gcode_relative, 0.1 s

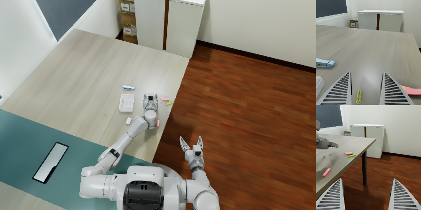R 358 -240 103, 91 6 -40, 7 -100 -1, 111. L 702 34 62, 88 6 -47, 6 -100 -2, 71. Camera -126 -36 1244, 53 1 -85, 5 -100 2

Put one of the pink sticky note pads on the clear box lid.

T1 G91 G1 X0.0 Y0.0 Z0.0 A0.0 B0.0 C0.0 S112.3
T2 G91 G1 X-12.5 Y-23.7 Z-1.9 A-0.3 B0.2 C0.1 S66.4
